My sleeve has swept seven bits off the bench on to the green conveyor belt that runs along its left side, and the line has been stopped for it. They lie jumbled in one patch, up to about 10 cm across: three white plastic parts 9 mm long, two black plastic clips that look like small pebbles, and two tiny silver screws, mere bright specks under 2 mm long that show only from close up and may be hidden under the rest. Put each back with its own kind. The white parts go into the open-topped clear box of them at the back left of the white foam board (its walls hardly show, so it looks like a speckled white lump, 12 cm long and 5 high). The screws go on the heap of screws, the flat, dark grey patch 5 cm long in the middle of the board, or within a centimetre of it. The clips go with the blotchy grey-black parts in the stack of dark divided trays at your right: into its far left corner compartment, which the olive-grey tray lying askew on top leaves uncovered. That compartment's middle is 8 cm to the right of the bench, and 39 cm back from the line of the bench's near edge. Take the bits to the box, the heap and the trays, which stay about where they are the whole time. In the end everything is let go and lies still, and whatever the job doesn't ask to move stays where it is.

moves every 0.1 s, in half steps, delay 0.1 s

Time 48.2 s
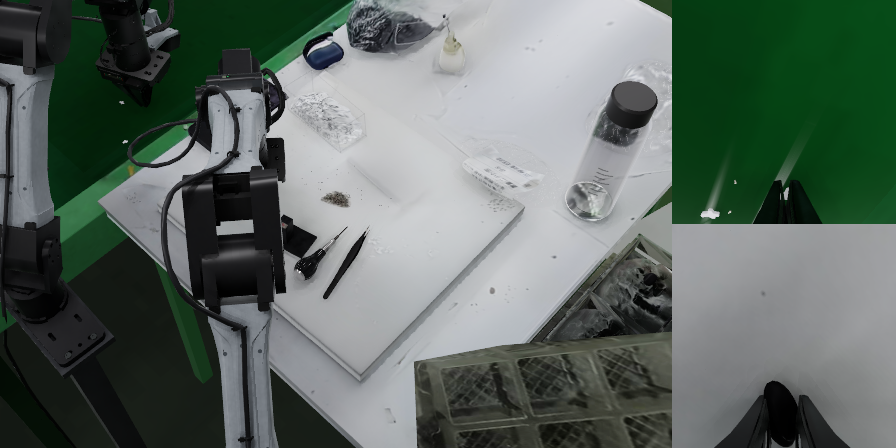C555 R470738430499599517600500506016 L421747483500600499593500463005

R500458500 L501468496
R500464506 L501468499
R500474506 L501468504
R500480506 L503468511507500499500
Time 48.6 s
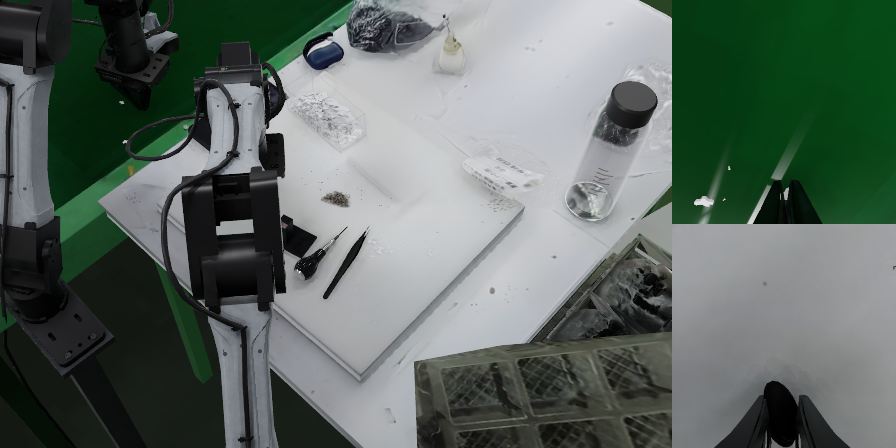C555 R470735430499599516600500506016 L421747481499600496593499463005

R499482507 L504468516507500499500
R499482510 L504468516507500499500
R500482511 L504468516507500499500
R500484508 L503470514507500499500
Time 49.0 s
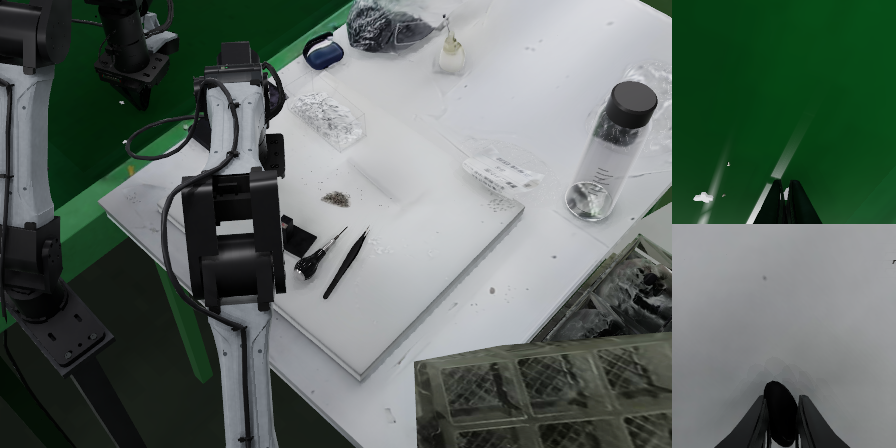C555 R470735430499599516600500506016 L421746481499600496593499463005

R500488506 L503476511507500499500
R500494503 L501480507
R501494501 L501484507
R501496501 L501490504
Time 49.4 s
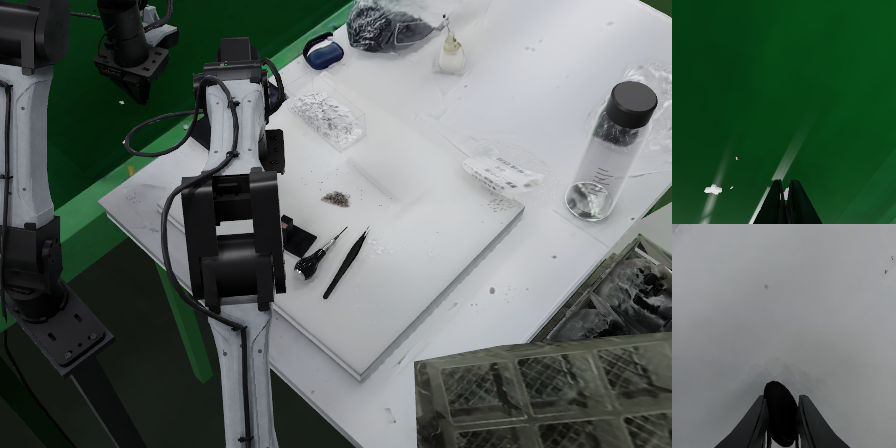C555 R470734430499599517600500506016 L421744482500600498593500463005

hold
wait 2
R518450501510506499500 L517472500504500499500
R535402501518510499500 L533442501510500496500
R565366486523518497500 L557414494508498494500
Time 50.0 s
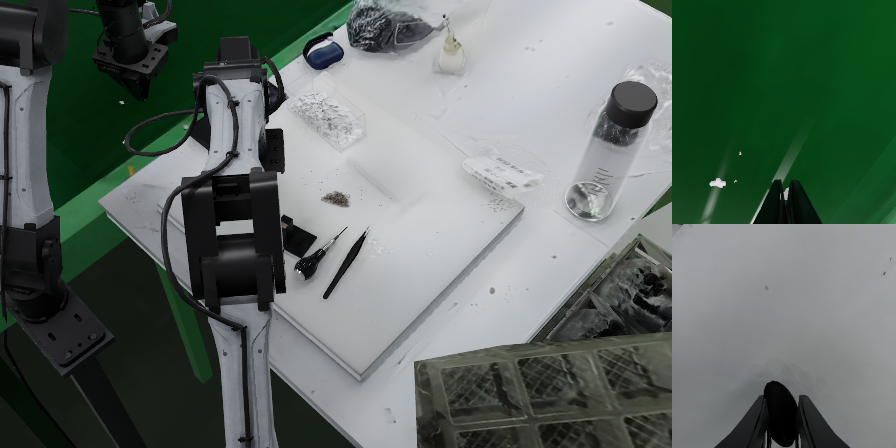C555 R470732430499598518600500506016 L421741482500600500593500464005

R595344473524526496500 L575398487507496493500
R630370454518534493500 L597402473501494493500
R648412441511536491500 L604414457493490493500
R657472430501536490500 L620436447489486492500
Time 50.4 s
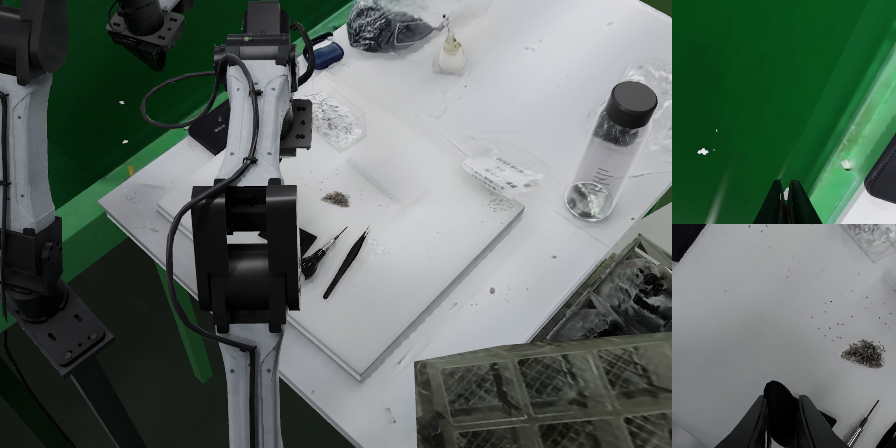C555 R490709424504596529599499490017 L438722482504600507593499463005

R657502430499536490500 L631452444487484493500
R657514436503534489500 L641484443489480494500
R655508443508532489500 L648512444489478497500
R657498447513528487500 L648544450487476499500
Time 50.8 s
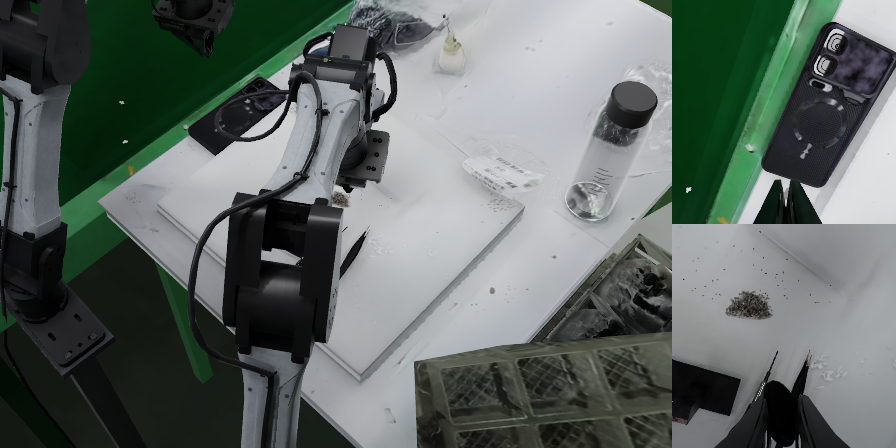C555 R515714411511597523595496470017 L462713475508599509594495467005

R658492451515528484500 L645562456487474501500
R657494450515526484500 L636548465493474499500
R654496447513526484500 L627526474500474494500
R654498447511526486500 L605516483503474492500
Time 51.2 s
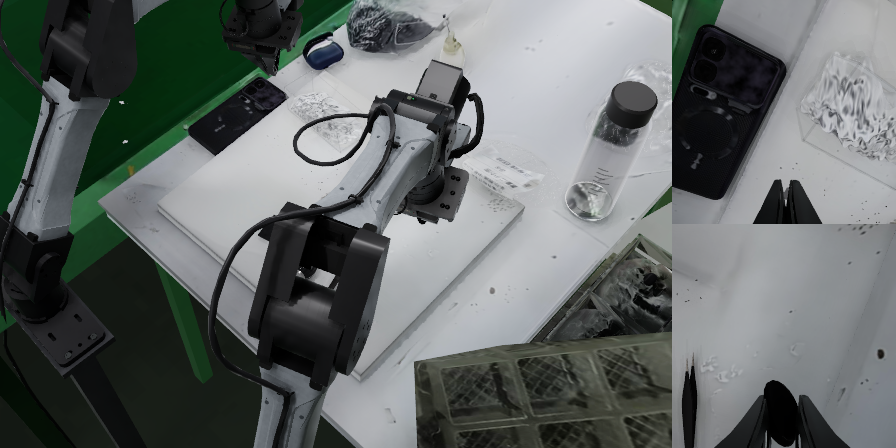C555 R536716402517596524590495456017 L483716469511599508596492474005

R654498447511526486500 L585520491504476493500
R653504446510524487500 L554550497500482497500
R651514444507524490500 L535578501499486501500
R651520450508524491500 L518588504499490504500
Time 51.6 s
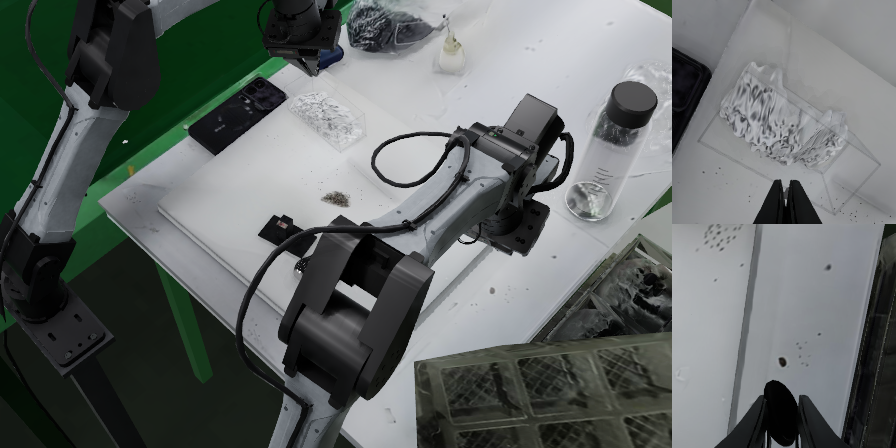C555 R560715391526594524581492442017 L494714467516598512597487481005

R653522454508524491500 L511588506497494506500
R644512460510522490500 L509572508499496504500
R637500467511520489500 L510558507
R616504477513514487500 L507550504
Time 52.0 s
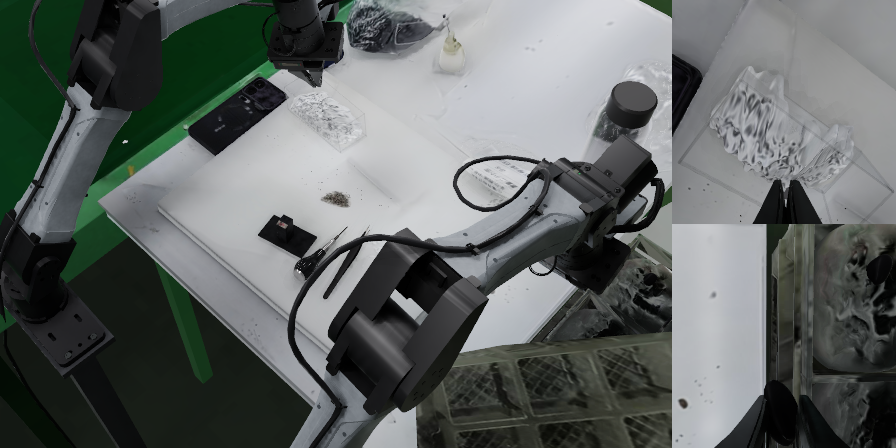C555 R584717382533592522571492430017 L494719468516598512598486484005

R598516484513510490500 L503546503499500507500
R571536491510504493500 L503546500499500507500
R554546500508498491500 L501546499497500508500
R537540506507496493500 L500544497496500507500
